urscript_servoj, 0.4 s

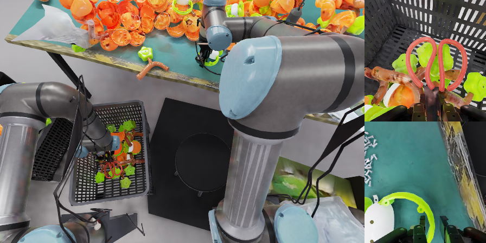R joints 90 -55 86 -122 -90 -52, 679 -179 775, -1 0 -100, -78 62 0, 25. L joints 91 -4 99 -162 -101 -23, 379 389 263, -38 -19 -90, -44 90 0, 22. Camera 82 -12 1490, 39 -6 -92, -8 -100 3
servoj([1.5637, -0.9526, 1.5080, -2.1214, -1.5712, -0.9056]) # right
rq_move(181) # right
servoj([1.5808, -0.0662, 1.7250, -2.8253, -1.7649, -0.4082]) # left
rq_move(192) # left

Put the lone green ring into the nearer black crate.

servoj([1.5624, -0.9499, 1.5111, -2.1271, -1.5713, -0.9093]) # right
rq_move(255) # right
servoj([1.5812, -0.0503, 1.7090, -2.8253, -1.7628, -0.4039]) # left
rq_move(150) # left
